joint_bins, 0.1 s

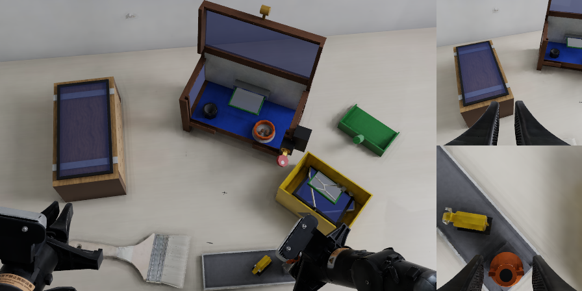R joints 37 80 -21 29 10 -36, 200 -135 57, 35 35 -87, 70 -71 0, 40. L joints -14 45 -35 -3 25 4, 258 226 280, 85 -24 -47, -29 -96 -2, 14. Camera 4 33 950, 44 -6 -89, -13 -99 0

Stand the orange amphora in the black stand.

127 128 128 134 129 122 105 128 128 128 128 128 128 32
